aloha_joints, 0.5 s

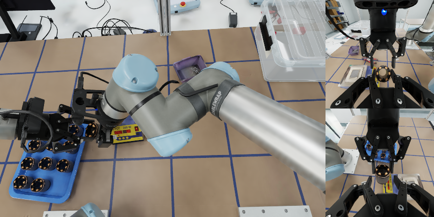R joints 127 -77 97 -129 -63 -54, 361 210 260, -5 53 -85, 100 9 0, 72. L joints -55 -70 -124 -108 47 132, 358 238 264, 7 -78 -62, -100 -9 0, 51. Camera 179 -8 793, 41 4 -91, -3 -100 -6
[-0.954, -1.221, -2.166, -1.892, 0.821, 2.312, 0.58, 2.218, -1.337, 1.696, -2.252, -1.104, -0.941, 0.82]

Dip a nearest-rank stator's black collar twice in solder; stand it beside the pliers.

[-0.954, -1.221, -2.166, -1.892, 0.821, 2.312, 0.12, 2.237, -1.298, 1.704, -2.309, -1.111, -0.920, 0.83]
